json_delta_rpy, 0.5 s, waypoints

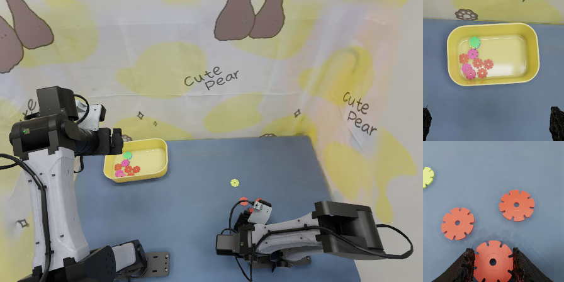R 137 -162 22, 73 -23 -65, -42 -90 -15, 32. L 275 273 312, 49 0 -87, 1 -100 1, 94. Camera -89 -5 841, 56 -4 -83, -7 -100 0

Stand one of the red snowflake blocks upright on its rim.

{"right": {"position": {"x": 12.6, "y": 15.9, "z": 29.6}, "rotation": {"roll": 19.8, "pitch": 14.6, "yaw": -15.7}, "grip": 0.29}, "left": {"position": {"x": 0.0, "y": 0.0, "z": 0.1}}}
